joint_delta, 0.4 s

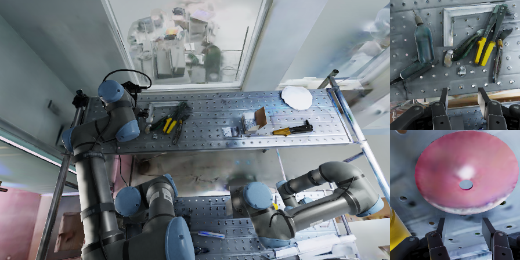R joints -165 -175 -114 -2 68 -46, -147 -633 21, -45 22 -87, -43 -90 0, 49. L joints -70 -58 -122 -75 83 24, 366 241 750, 28 -3 -96, -9 -100 0, 42. Camera -117 -4 1531, 46 -2 -89, -4 -100 0

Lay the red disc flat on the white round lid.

R499494506501500499501
